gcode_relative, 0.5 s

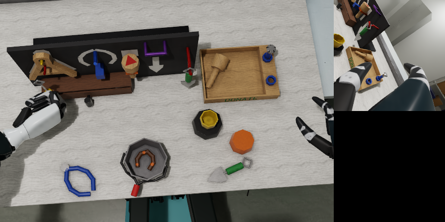R 443 -318 259, 76 63 -14, 48 -40 78, 57, tips -5 54 202, 1 123 199, -12 80 139, -35 88 135, -57 99 133. L 566 314 130, 92 5 -38, 5 -100 -2, 19, tips -15 88 186, -7 160 172, 5 111 123, 28 117 119, 51 127 115. Camera 150 28 1231, 30 -2 -95, -6 -100 0

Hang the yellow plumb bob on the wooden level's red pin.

T1 G91 G1 X0.0 Y0.0 Z0.0 A0.0 B0.0 C0.0 S61.8
T2 G91 G1 X1.2 Y-0.6 Z-0.7 A-0.4 B-0.2 C0.3 S0.0
